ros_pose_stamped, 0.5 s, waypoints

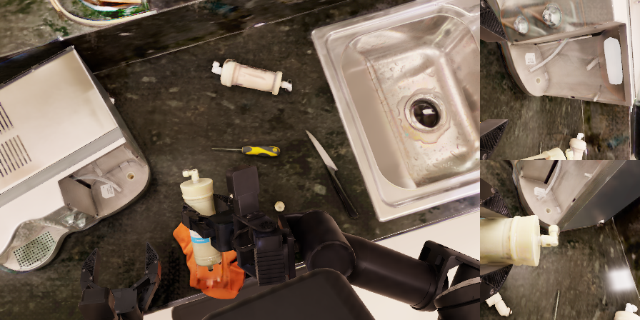R 306 53 137, 52 36 -77, 4 -92 -40, 56. L 273 217 136, 83 -16 -54, -18 -98 3, 94. Camera 167 12 1148, 20 -6 -98, -29 -96 0
right_pose: {position: {x: 0.3058, y: 0.0527, z: 0.1366}, orientation: {x: -0.941, y: 0.034, z: -0.268, w: 0.203}}
right_gripper: {position: 0.0564}
left_pose: {position: {x: 0.2731, y: 0.2168, z: 0.1357}, orientation: {x: 0.875, y: -0.070, z: 0.477, w: 0.056}}
left_gripper: {position: 0.0940}

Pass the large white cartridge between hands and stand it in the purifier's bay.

right_pose: {position: {x: 0.3179, y: 0.0574, z: 0.1852}, orientation: {x: -0.816, y: -0.122, z: -0.503, w: 0.259}}
right_gripper: {position: 0.0155}
left_pose: {position: {x: 0.2722, y: 0.1680, z: 0.1512}, orientation: {x: 0.785, y: -0.173, z: 0.572, w: 0.164}}
left_gripper: {position: 0.0887}
